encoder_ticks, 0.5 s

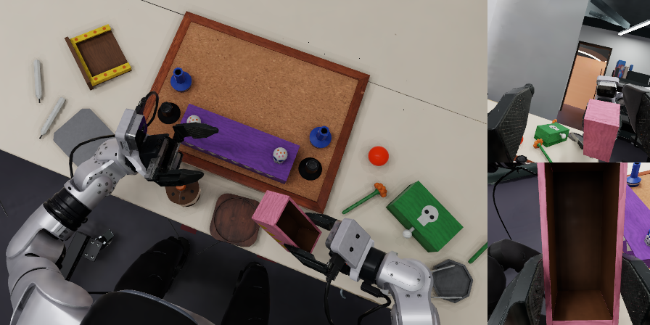R joints -21 -81 23 -14 63 5 61, 224 -107 147, 8 93 -36, 98 -13 -12, 50. L joints -18 41 -17 -3 -76 -2 -58, 273 67 219, 27 -83 49, -95 -14 28, 70. Camera 147 -46 849, 21 8 -97, 37 -93 0
1814,1124,2311,1892,2768,2110,2740,50,1838,2517,1852,2014,1187,2029,1384,70

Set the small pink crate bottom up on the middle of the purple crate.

1776,1270,2290,1902,2908,2108,2690,9,1707,2370,1785,2175,1177,2031,1246,70
